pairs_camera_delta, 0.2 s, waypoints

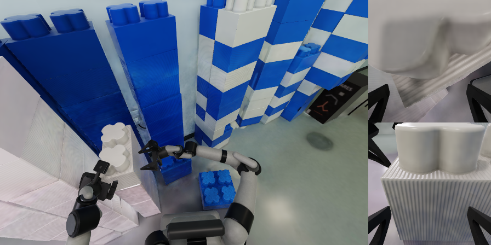R -211 187 720, -94 33 -8, -30 -71 64, 90. L -343 252 635, -4 1 100, 94 33 4, 90. Camera 1546, -3 -67 -75

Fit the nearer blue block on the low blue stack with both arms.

R: position x=+15 y=-4 z=+3 rotation rx=-0.7 ry=+0.3 rz=+0.2 grip=-1 | L: position x=+3 y=-11 z=-9 rotation rx=-0.7 ry=+0.1 rz=-0.5 grip=-1
